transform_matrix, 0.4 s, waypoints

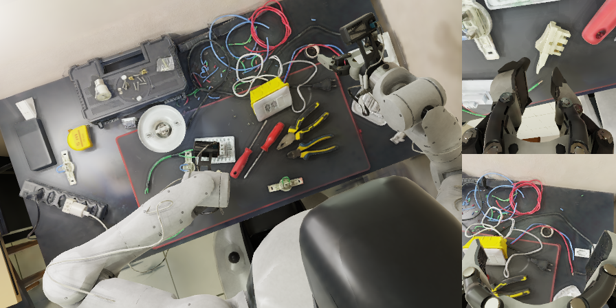R 458 -237 256, 81 14 -57, 16 -99 0, 121. L 242 173 53, 1 0 -100, -37 -93 0, 23. Camera 250 111 1110, 6 -2 -100, -34 -94 0
right matrix: 0.560 0.164 0.812 0.458 0.092 -0.986 0.136 -0.237 0.823 -0.001 -0.568 0.256; gripper: 0.121
left matrix: 0.928 -0.373 0.008 0.242 -0.373 -0.928 0.000 0.173 0.007 -0.002 -1.000 0.053; gripper: 0.023

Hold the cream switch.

left matrix: 0.931 -0.365 -0.003 0.237 -0.365 -0.931 -0.005 0.174 -0.001 0.006 -1.000 0.015
